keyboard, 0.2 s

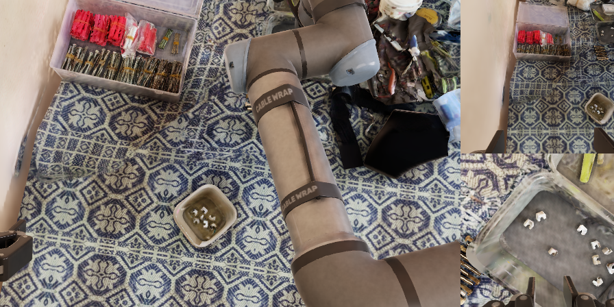R 150 1114 455, 0 100 0, 85 0 53, 31. L -284 712 80, 8 88 47, 99 -1 -14, 87. Camera 1161, 0 98 22, 100 0 0

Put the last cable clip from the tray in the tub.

R> a1 x1
